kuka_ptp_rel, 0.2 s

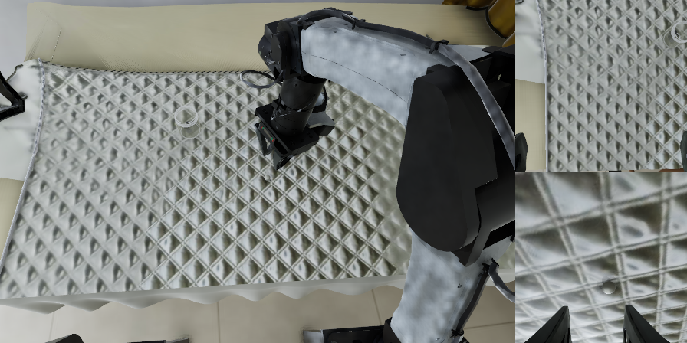R joints 20 119 91 -68 -13 79, 333 -68 51, -17 19 -97, -86 -50 5, 34. L joints 13 78 97 -84 7 12, 276 278 293, 45 -1 -89, -1 -100 1, 98. Camera 57 -6 556, 44 -5 -90, -6 -100 3

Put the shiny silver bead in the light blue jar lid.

R: PTP_REL {A1 4.59, A2 -2.43, A3 -5.16, A4 3.37, A5 4.82, A6 0.13}
R: GRIP(33.6)
L: GRIP(98.2)
